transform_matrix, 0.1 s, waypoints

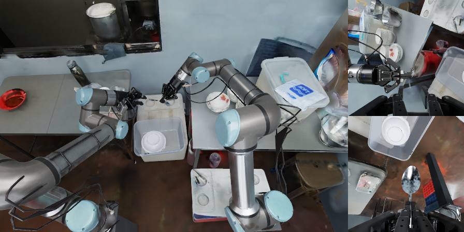R 585 69 208, -35 64 -68, -87 -49 0, 4. L 527 170 291, 39 -69 -61, -30 53 -79, 36. Camera -119 20 1069, 57 -1 -82, -5 -100 -2
right matrix: 0.335 -0.874 -0.352 0.585 -0.596 -0.486 0.640 0.069 -0.730 -0.004 -0.683 0.208; gripper: 0.004
left matrix: -0.874 -0.297 0.385 0.527 -0.487 0.533 -0.692 0.170 0.000 -0.792 -0.610 0.291; gripper: 0.036

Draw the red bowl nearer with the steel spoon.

right matrix: 0.336 -0.873 -0.353 0.585 -0.597 -0.488 0.637 0.069 -0.729 -0.003 -0.685 0.209; gripper: 0.000
left matrix: -0.875 -0.298 0.383 0.534 -0.485 0.537 -0.690 0.163 0.000 -0.789 -0.614 0.285
